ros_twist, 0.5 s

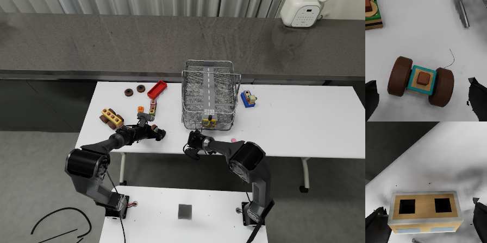R 312 -97 24, 39 -31 -87, 64 77 1, 85. L 344 170 71, 55 -34 -76, -34 -93 18, 90. Camera -130 -2 938, 52 3 -85, 5 -100 -1

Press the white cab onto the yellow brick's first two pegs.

right_twist: {linear: {x: -0.001, y: -0.001, z: -0.001}, angular: {x: 0.00, y: 0.00, z: 0.00}}
right_gripper: {position: 0.086}
left_twist: {linear: {x: 0.001, y: 0.000, z: 0.001}, angular: {x: 0.00, y: -0.01, z: 0.00}}
left_gripper: {position: 0.091}
